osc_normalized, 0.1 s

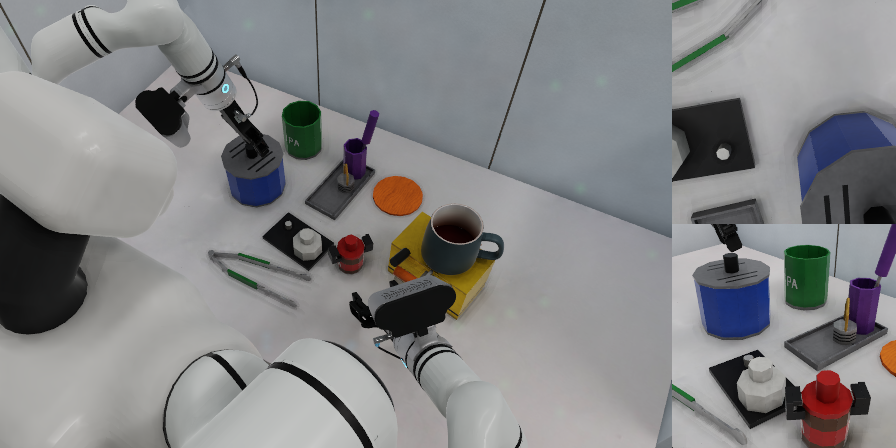R 322 -138 91, 53 64 -56, 76 -64 -1, 57. L 448 170 147, 30 -12 -95, 32 95 -2, 36. Camera -61 -293 835, 51 30 -81, 51 -86 0

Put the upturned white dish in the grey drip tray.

[0.000, 0.000, 0.000, 0.000, 0.000, 0.000, -0.84, -0.048, -0.081, 0.021, -0.023, -0.037, -0.088, -0.18]
